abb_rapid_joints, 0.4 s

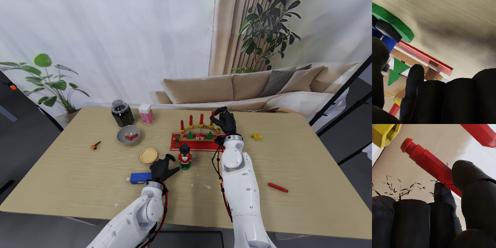R joints -83 -98 96 -80 -45 -15 -9, 593 -142 224, 59 79 17, -80 60 -3, 13, tips 15 -137 198, 21 -148 187, -4 -128 129, 4 -129 100, 23 -132 101. L joints 95 -71 -50 -84 36 16 33, 425 48 37, 38 -82 -42, 91 42 0, 33, tips -18 138 197, -6 174 189, -21 138 96, -6 135 87, 10 128 81. Camera 90 -17 708, 67 1 -74, 1 -100 -1
T_ROB_R: MoveAbsJ [-82.8,-97.6,95.8,-80.3,-45.5,-14.6,-9.0], vmax, fine, tool0;
T_ROB_R: g_MoveTo 13.1;
T_ROB_R: Set_thumb [15.2,-137.5,197.6];
T_ROB_R: Set_index [20.9,-148.4,186.6];
T_ROB_R: Set_middle [-4.1,-128.1,128.6];
T_ROB_R: Set_ring [4.4,-128.7,100.2];
T_ROB_R: Set_little [23.4,-131.6,101.1];
T_ROB_L: MoveAbsJ [94.9,-70.6,-50.1,-84.1,36.3,16.1,32.6], vmax, fine, tool0;
T_ROB_L: g_MoveTo 33.1;
T_ROB_L: Set_thumb [-18.1,138.1,196.7];
T_ROB_L: Set_index [-5.6,174.4,188.8];
T_ROB_L: Set_middle [-20.6,138.4,96.0];
T_ROB_L: Set_ring [-5.9,134.9,86.8];
T_ROB_L: Set_little [10.5,127.7,80.7];

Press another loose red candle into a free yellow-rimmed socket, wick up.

T_ROB_R: MoveAbsJ [-83.3,-97.2,95.8,-78.3,-45.7,-17.4,-11.8], vmax, fine, tool0;
T_ROB_R: g_MoveTo 0.0;
T_ROB_R: Set_thumb [14.9,-137.3,197.8];
T_ROB_R: Set_index [20.8,-148.7,186.8];
T_ROB_L: g_MoveTo 31.1;
T_ROB_L: Set_thumb [-18.1,138.0,196.7];
T_ROB_L: Set_little [10.4,127.8,80.7];
